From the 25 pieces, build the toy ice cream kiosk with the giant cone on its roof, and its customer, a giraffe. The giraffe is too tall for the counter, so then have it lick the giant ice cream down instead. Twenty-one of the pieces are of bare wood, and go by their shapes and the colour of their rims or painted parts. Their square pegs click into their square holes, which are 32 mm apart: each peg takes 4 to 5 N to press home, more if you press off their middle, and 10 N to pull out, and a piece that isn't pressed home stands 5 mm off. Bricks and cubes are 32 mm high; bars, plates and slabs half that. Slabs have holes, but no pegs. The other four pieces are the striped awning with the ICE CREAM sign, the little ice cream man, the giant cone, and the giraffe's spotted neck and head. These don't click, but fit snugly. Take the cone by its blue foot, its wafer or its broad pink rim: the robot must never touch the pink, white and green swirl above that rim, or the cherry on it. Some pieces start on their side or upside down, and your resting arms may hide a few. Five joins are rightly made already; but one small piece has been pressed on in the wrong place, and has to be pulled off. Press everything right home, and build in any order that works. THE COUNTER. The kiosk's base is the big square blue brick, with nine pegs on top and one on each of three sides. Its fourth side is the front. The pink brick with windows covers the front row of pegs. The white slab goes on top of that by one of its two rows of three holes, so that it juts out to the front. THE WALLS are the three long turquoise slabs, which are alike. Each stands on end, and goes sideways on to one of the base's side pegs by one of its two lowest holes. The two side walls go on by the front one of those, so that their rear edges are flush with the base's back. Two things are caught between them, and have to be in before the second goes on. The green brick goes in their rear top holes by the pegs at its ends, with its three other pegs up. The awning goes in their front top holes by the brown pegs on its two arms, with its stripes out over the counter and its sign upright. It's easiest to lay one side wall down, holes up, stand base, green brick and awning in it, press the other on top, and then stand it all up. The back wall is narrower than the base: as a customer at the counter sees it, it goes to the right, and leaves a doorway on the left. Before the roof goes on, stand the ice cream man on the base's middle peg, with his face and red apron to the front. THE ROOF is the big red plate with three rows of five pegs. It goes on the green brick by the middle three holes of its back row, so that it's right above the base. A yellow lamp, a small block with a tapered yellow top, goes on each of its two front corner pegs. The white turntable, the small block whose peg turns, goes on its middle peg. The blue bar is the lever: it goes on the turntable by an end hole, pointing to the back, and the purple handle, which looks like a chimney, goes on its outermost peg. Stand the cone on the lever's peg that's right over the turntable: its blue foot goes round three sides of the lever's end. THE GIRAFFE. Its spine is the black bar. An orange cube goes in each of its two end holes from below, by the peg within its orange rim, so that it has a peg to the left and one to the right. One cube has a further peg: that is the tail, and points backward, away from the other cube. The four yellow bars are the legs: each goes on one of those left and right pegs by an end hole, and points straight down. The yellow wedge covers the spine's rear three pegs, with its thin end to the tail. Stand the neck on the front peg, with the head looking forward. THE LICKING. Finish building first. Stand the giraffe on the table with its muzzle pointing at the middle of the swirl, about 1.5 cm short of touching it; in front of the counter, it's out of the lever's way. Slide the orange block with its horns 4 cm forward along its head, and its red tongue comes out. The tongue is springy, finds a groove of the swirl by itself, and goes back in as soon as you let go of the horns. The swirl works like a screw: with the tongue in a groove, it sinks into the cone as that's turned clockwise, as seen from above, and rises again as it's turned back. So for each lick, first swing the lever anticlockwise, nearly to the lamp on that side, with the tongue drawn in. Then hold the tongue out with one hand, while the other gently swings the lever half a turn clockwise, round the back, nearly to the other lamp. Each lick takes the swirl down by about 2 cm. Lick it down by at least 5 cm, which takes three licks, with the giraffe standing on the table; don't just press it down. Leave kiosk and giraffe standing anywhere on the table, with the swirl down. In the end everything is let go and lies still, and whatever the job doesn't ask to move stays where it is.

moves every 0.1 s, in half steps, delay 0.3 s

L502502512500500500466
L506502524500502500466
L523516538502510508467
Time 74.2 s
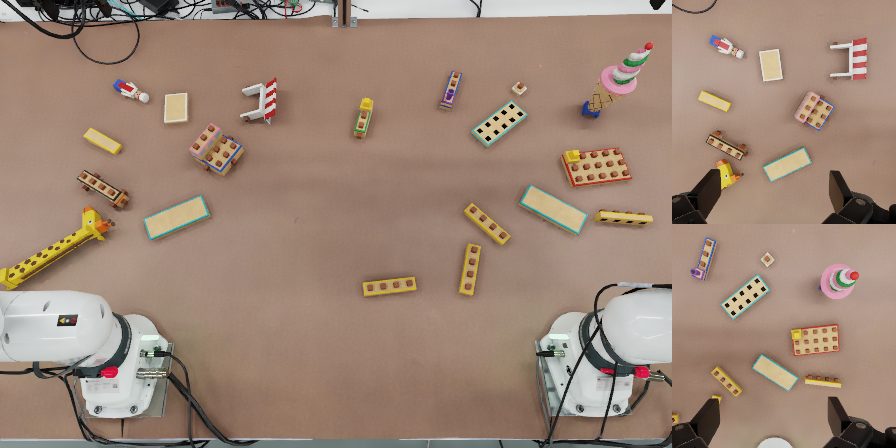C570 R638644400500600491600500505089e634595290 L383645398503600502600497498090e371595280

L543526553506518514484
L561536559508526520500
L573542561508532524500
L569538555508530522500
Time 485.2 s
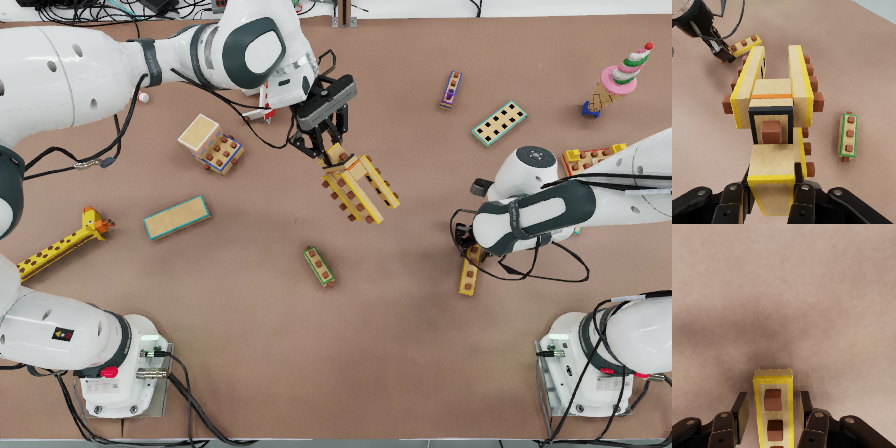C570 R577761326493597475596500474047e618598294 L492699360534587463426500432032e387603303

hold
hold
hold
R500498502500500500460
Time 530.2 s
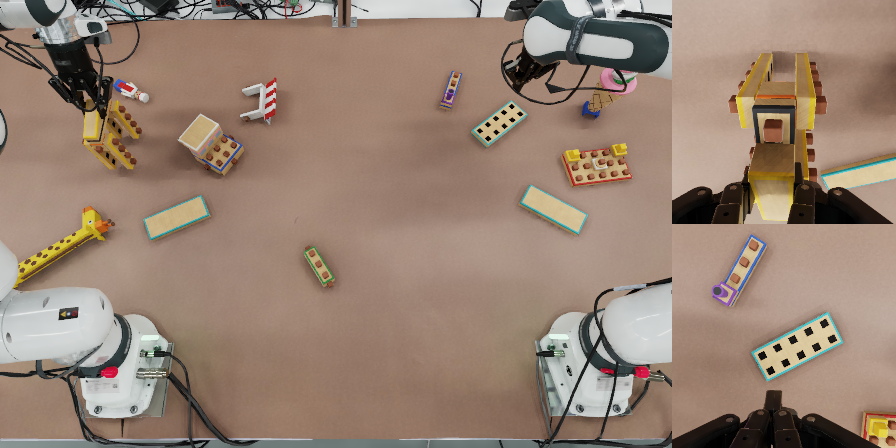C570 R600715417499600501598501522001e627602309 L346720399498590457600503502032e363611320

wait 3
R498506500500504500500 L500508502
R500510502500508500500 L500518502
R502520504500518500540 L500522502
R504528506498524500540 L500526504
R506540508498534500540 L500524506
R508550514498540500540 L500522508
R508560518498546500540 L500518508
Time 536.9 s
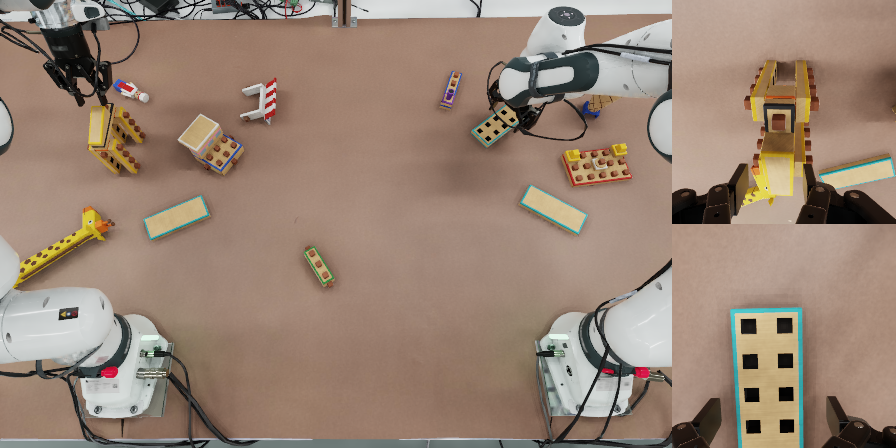C570 R607758421499600498563499422088e622618331 L346715404498591458600503502050e362613322

R498526512
R498522512
R498516514
R498514514
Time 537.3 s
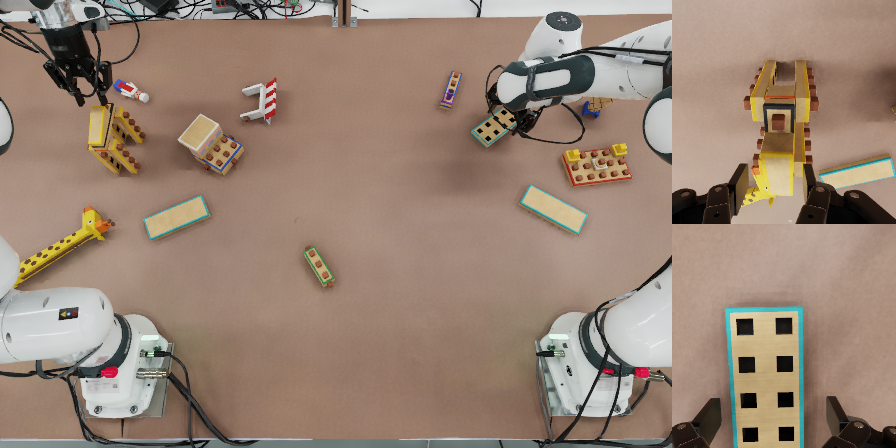C570 R607761421499600498563499422088e622619332 L346715404498591458600503501050e362613322

R498512512
R498512512
R498512512
R498512512
R498512510
R498514510
R498512508
R498510508504500498491
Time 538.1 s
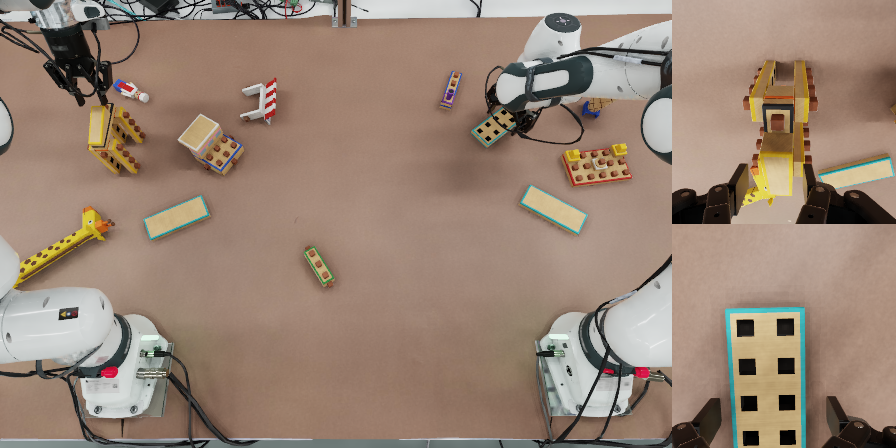C570 R606761422499600498563499422088e622619333 L346715404498591458600503502050e362613322

R500510508504500498491
R500508508504500498491
R500508506
R500508506
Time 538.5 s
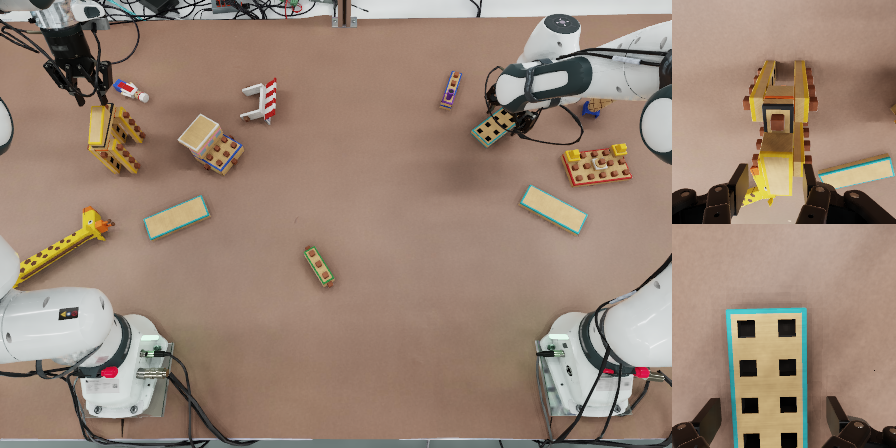C570 R606762422499600499563500422079e622620333 L346715404498591458600503502050e362613322

R500508506
R500508506
R500508506
R500508506
R500508504
R500506502500500498460
R500502500500500498460
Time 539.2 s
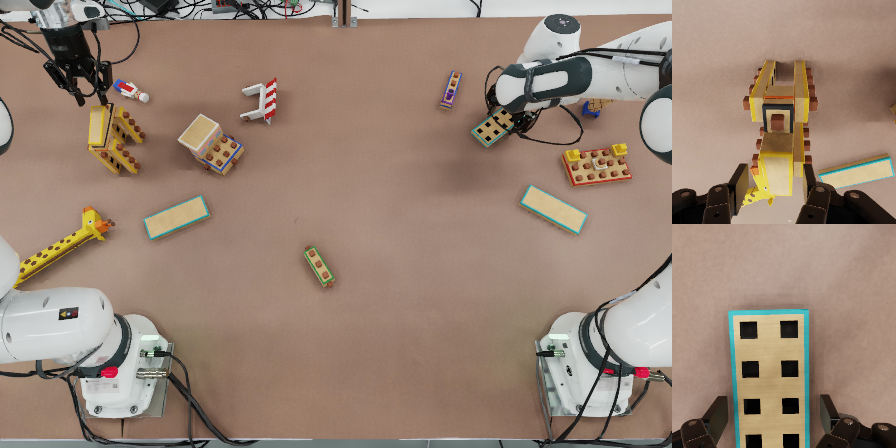C570 R606762423499600500563500422079e622620333 L346715404498591458600503502050e362613322

R500500502500500498460
R502498500500500498460
R502498500500500498460
R502498500500500498460
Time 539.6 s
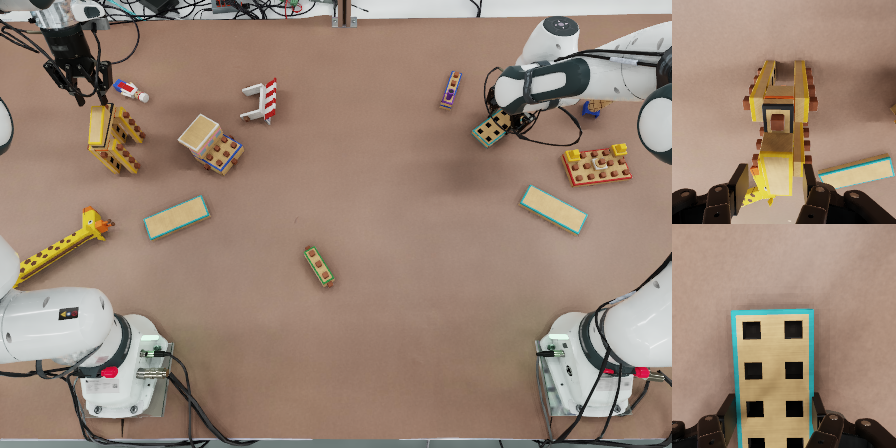C570 R606763423499600500563501423063e622620333 L346715404498591458600503502050e362613322

R500486500
R500472498
R486462490500494498490
R474454480500490498490
R455454463498474498490
